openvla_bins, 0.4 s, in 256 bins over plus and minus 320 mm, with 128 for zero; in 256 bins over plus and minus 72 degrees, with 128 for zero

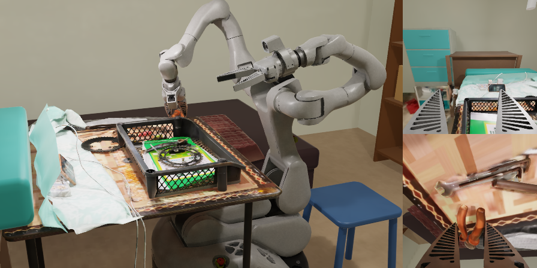R -110 -88 2197, 9 62 78, -100 7 6, 58. L 83 -161 1487, -91 35 -24, -35 -31 88, 119. Camera 720, 0 -94 -34

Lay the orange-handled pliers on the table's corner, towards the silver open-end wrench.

128 134 130 128 128 128 37 128 128 128 128 128 128 253
